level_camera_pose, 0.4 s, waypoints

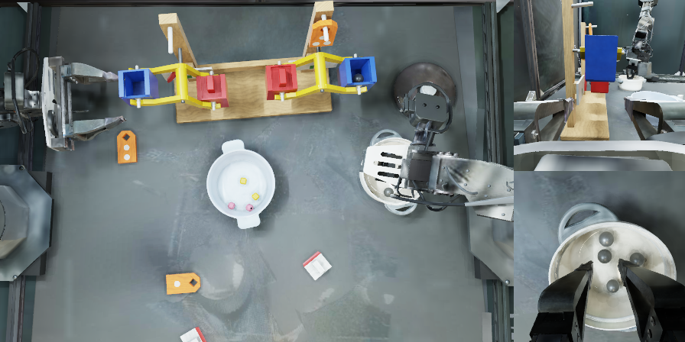R 226 820 99, -4 98 18, 98 7 -17, 26. L -239 743 205, 99 -5 9, 9 -3 -100, 59. Camera 857, -1 99 12, 100 1 0
R556705275496598518598507483026 L440686301599495509509497400059

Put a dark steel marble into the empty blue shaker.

R557709275496598518598507482026 L440686301599495509509498400059
